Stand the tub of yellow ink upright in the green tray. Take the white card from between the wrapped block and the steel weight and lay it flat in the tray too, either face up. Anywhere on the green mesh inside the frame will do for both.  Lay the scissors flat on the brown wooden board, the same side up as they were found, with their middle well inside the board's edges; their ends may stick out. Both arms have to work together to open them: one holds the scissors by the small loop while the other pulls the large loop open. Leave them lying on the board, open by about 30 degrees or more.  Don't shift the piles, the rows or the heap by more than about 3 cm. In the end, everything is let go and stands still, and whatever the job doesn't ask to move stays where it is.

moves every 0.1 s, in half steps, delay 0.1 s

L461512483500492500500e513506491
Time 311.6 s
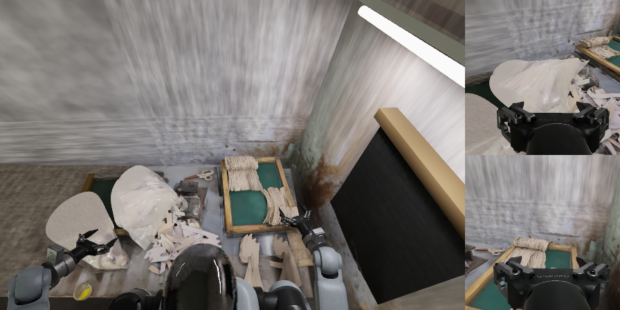C550 R573742377473527592596501528102e591750221 L373742338525558578595502468102e385711195

L366550433498470504500e551522468
L271608347492444506500e599542449
L342580382494458502500e572530466
L358614328488454496500e586532469
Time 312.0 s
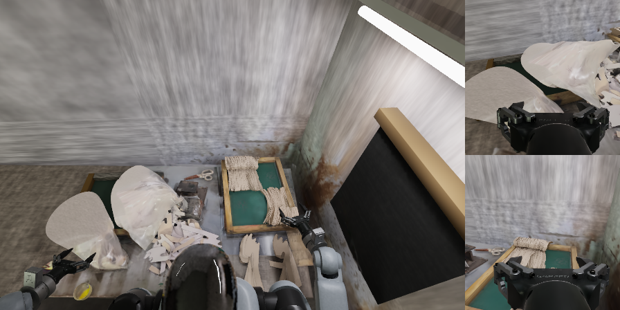C550 R573742377473527592596501528102e591750221 L345755320505561579599505490102e395715190

L365672245480448497500e616544466
L405636298484458492500e589530476
L467614337487470489500e566524490
L488594366488478494500e557520494
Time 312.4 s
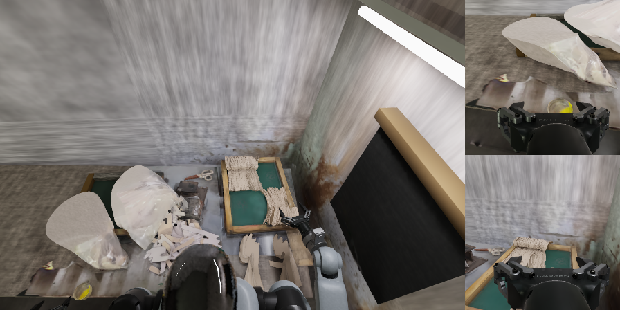C550 R573742377473527592596501528102e591750221 L324782279484570570598504518102e413722184

L494568401491482491500e540510494
L499510488
L499498506
hold
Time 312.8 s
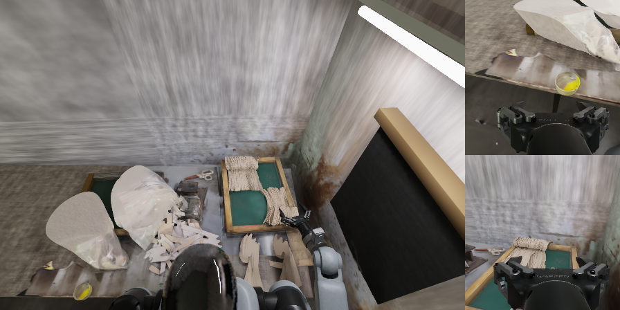C550 R573742377473527592596501528102e591750221 L324791267482573566597501526102e417724184

hold
L507528534500508500500e485516510
L529584607500526500500e446542534
L553618664499540498500e415558556
L550594639499534498500e428546551
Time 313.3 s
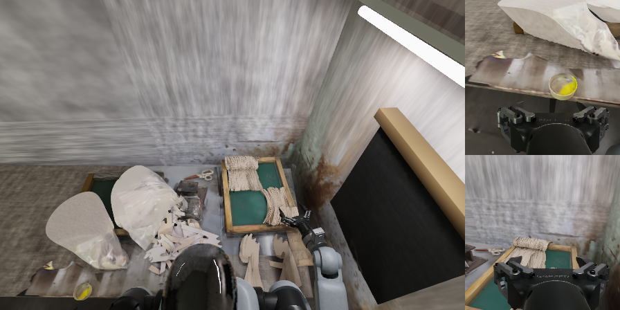C550 R573742377473527592596501528102e591750221 L329805285493574567600501510102e411729188

L523540560500516500500e469520525
L502512506
L498504497
hold
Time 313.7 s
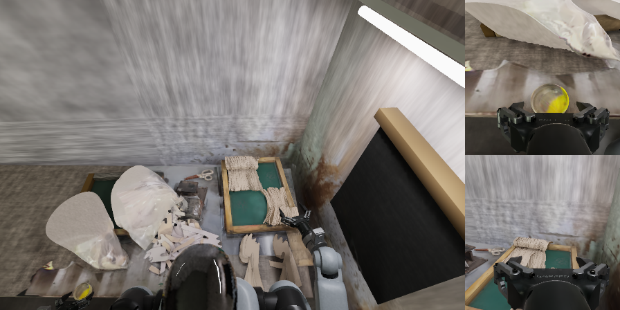C550 R573742377473527592596501528102e591750221 L332810293497574568600501503102e404733193

hold
hold
L499500498500500500460
L499500498500500500460
L500500500500500500468
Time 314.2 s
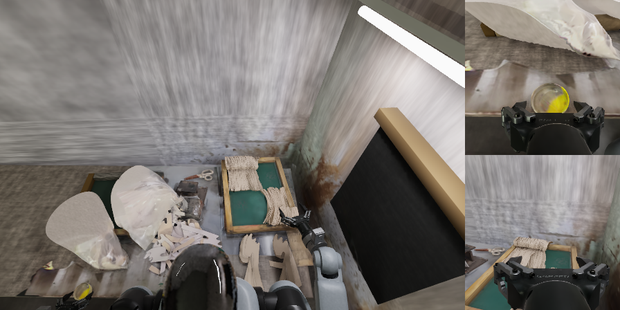C550 R573742377473527592596501528102e591750221 L332810293497574568600501503073e404733193

L500500500500500500487
L500500500500500500488
L500500500500500500488
L500500500500500500488
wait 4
L496460501500502500490e498494497
L491370501500508500490e490478493
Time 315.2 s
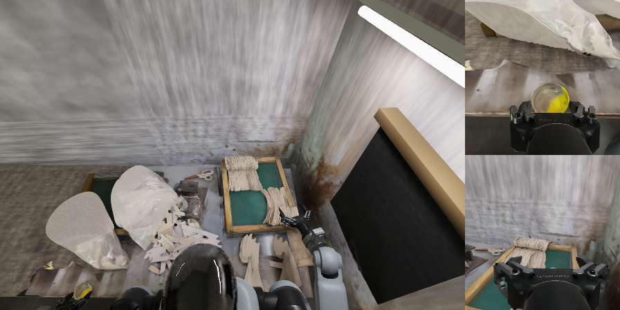C550 R573742377473527592596501528102e591750221 L332809293498574567600500503073e403732193

L495298503501514502490e480466490
L502324506502514503490e481470491
L505420504502506503490e492486496
L503484500
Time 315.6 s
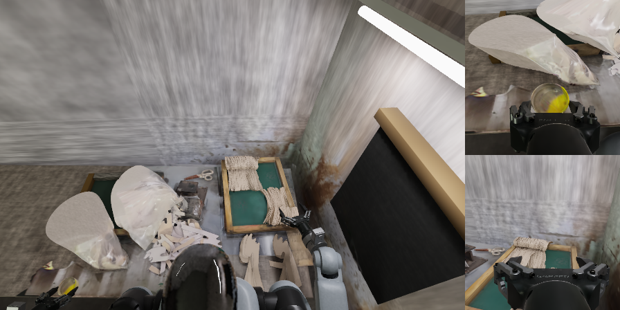C550 R573742377473527592596501528102e591750221 L331778293503573568600501495073e401728192

hold
hold
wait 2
L501498504e496496501
L496492515500504503490e485494503
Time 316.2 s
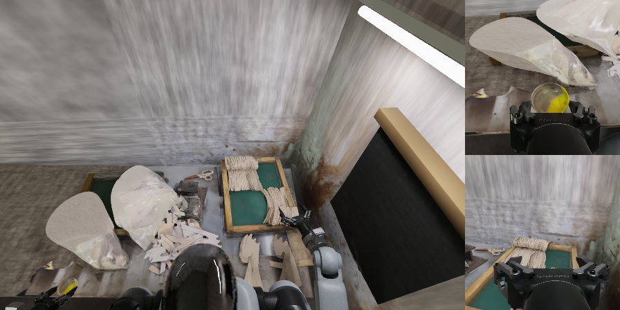C550 R573742377473527592596501528102e591750221 L332778293502573568600501496073e400727192

L492486530500506503490e473490510
L487480544502508503490e459486515
L485476555502510503490e451482520
L483470569503512505490e441478527
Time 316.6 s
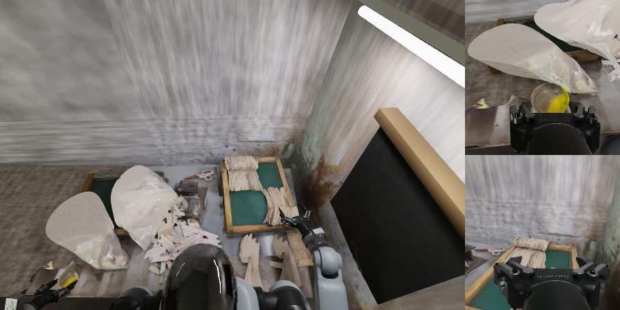C550 R573742377473527592596501528102e591750221 L330774302505572569599503490073e393725195

L486464584505514507490e431474534
L488462594503516508490e425468543
L495458607502518506490e418464554
L503456621503520505490e414458566
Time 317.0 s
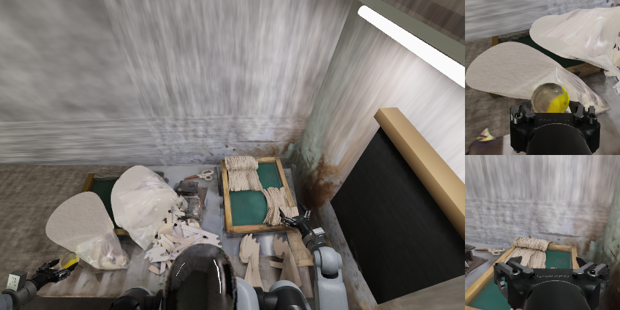C550 R573742377473527592596501528102e591750221 L328766322510571570597508478073e378718204

L511456630503520505490e416454575
L524456637502522506490e418452585
L540456646502524506490e423448599
L555460653503524505490e428446610
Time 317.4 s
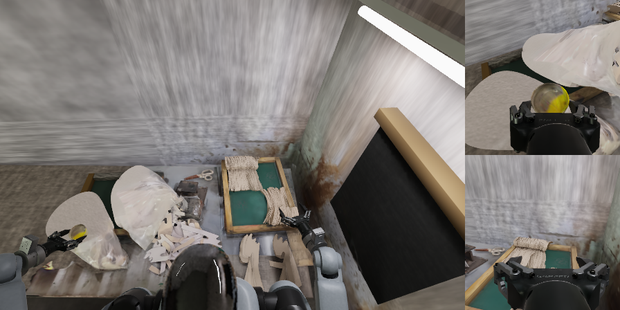C550 R573742377473527592596501528102e591750221 L334756351519569570592513463073e361708222

L570464654502524503490e438446620
L587470654500526503490e446446632
L607474654500526503490e459446642
L624482650500526503490e474446646
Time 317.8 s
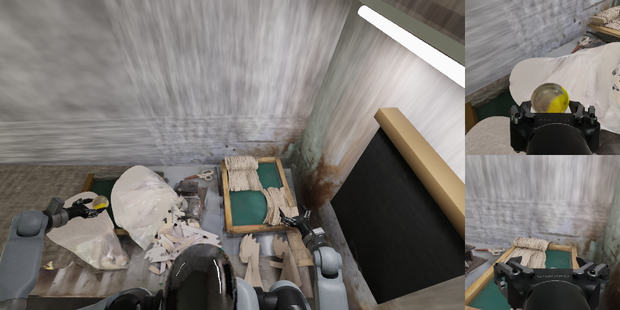C550 R573742377473527592596501528102e591750221 L353748384530569566583515446073e351697249

L641488643498526501490e490450652
L658494636498526501490e505456656
L674500627498526501490e521460657
L685508611496524501490e536462654
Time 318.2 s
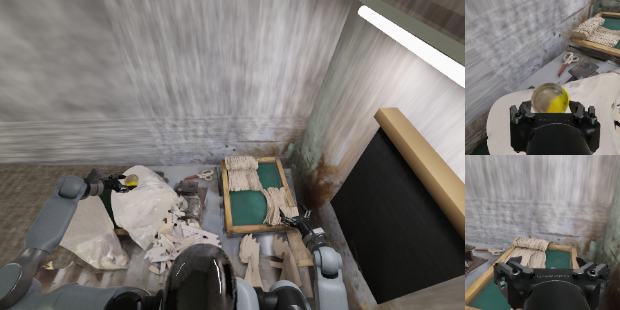C550 R573742377473527592596501528102e591750221 L386747412542570558571515431073e351688280

L696512599497524500490e551468651
L703526579496524501490e565476643
L709530562496524501490e577482636
L712532546494522499490e588486627
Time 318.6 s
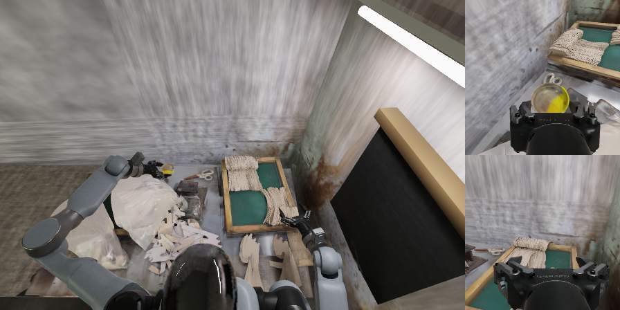C550 R573742377473527592596501528102e591750221 L430751430552571547557512419073e363682310

L713536530494522499490e597492615
L709538514494520499490e603498603
L704538497494520499490e605500589
L695538484496518501490e607504578
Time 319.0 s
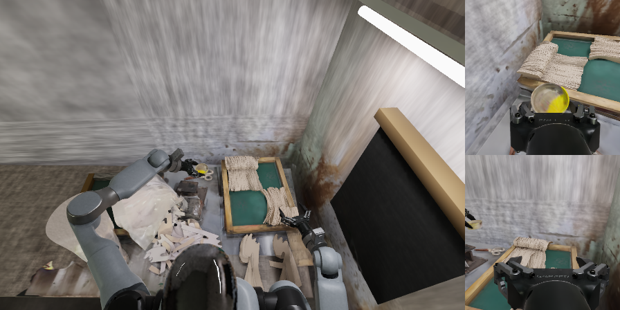C550 R573742377473527592596501528102e591750221 L475758432559572535544508411073e384681332

L686538475496516501490e606506567
L674536465494516499490e605508555
L657534459494516499490e599510542
L642530458497512500490e590510534
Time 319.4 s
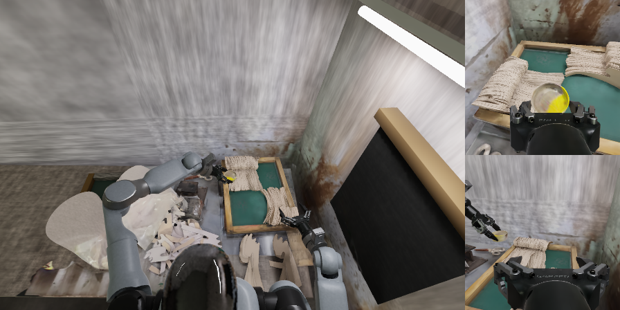C550 R573742377473527592596501528102e591750221 L513766424563573525533504406073e405682344

L626526457497510500490e582510525
L610522454497510500490e573508519
L588518462497508500490e561508513
L568514468498506501490e549506510
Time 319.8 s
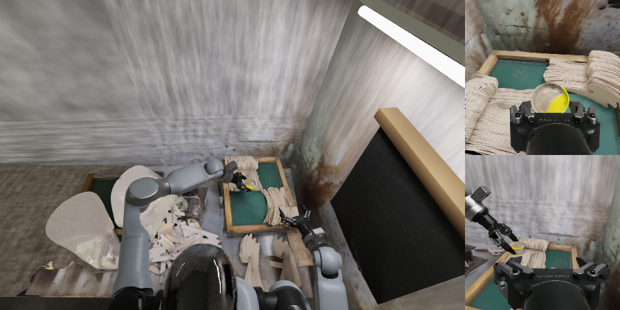C550 R573742377473527592596501528102e591750221 L536770414566573518526501403073e420684349

L548510481500504500490e535504504
L527506490e520502503
L507502500e507502500
hold
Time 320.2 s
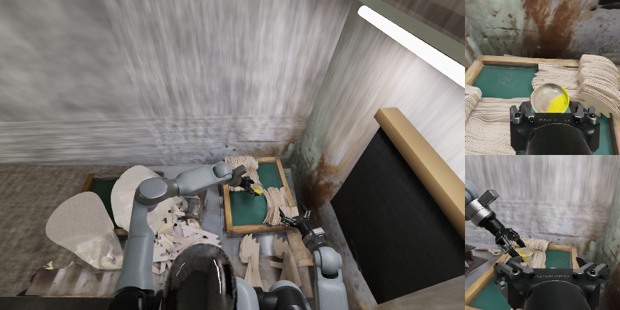C550 R573742377473527592596501528102e591750221 L543772411566573517524501403073e425685350

hold
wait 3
L500554507e512534504
L500656507e534596503
L495690493e539614499
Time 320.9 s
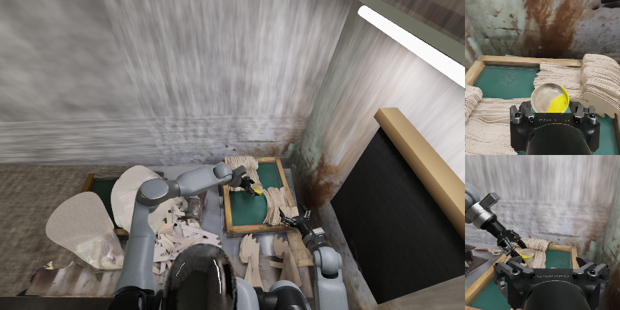C550 R573742377473527592596501528102e591750221 L544784413567572518523502403073e427690350

L491610491e520564498
L499516508
L501490512
L501496504
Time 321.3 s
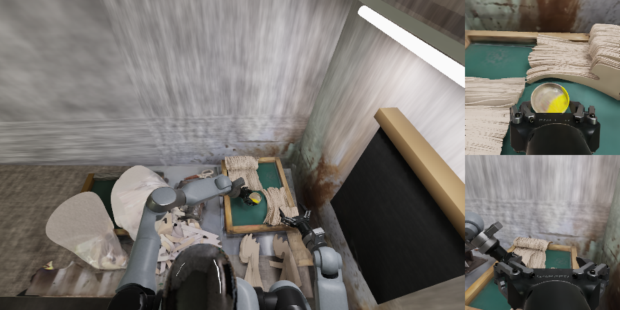C550 R573742377473527592596501528102e591750221 L543799411566573517524501403073e430701350

L502496503
L502496503
hold
hold
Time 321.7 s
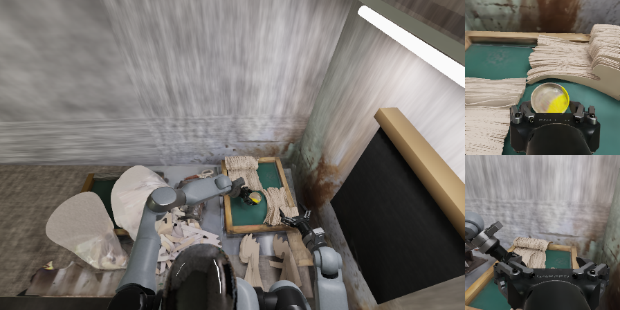C550 R573742377473527592596501528102e591750221 L543798411566573517524501403073e431701350

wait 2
L500506500
L500512500
L499516498
L498518497
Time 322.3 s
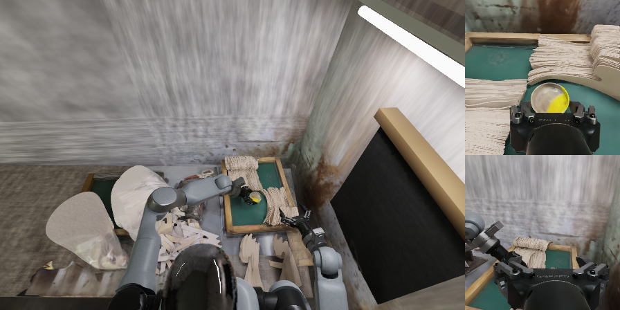C550 R573742377473527592596501528102e591750221 L543799412566573517524501403073e431701350

L498512497498500501514
L498508497498500501514e508494501
L498506497498500501512e506492501
L496504501
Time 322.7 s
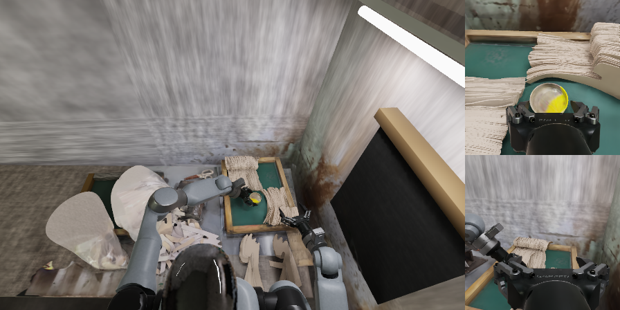C550 R573742377473527592596501528102e591750221 L543800411566573517524501403085e432702350

L496504501
L497504500
hold
L496492498
L493478497
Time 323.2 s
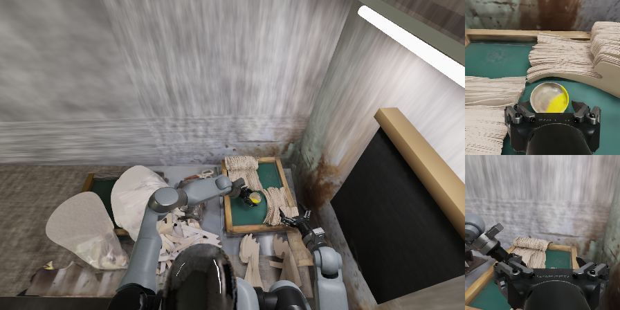C550 R573742377473527592596501528102e591750221 L543800411566574517524501403086e432700350

L494468499
L496468498
L497470495
L498482497
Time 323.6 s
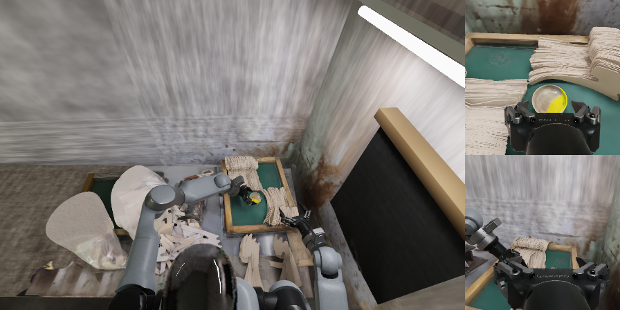C550 R573742377473527592596501528102e591750221 L541794411565574517524501403086e430697350

L502492499e503486500
L503498498e506490501
hold
hold
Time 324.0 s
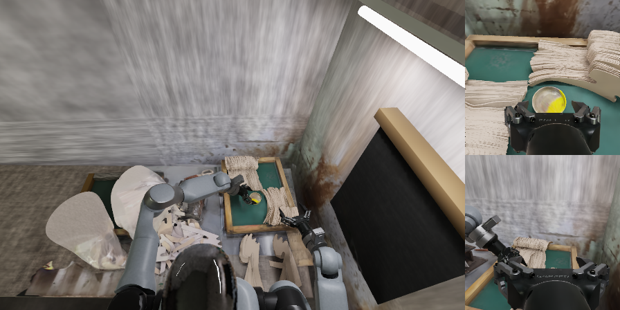C550 R573742377473527592596501528102e591750221 L541793411565574517524501403086e429694350

hold
L485504496501504504500e498492501
L444514493500510520500e501468502
L381520494496516542500e504440499
L317510505493518559500e508416497
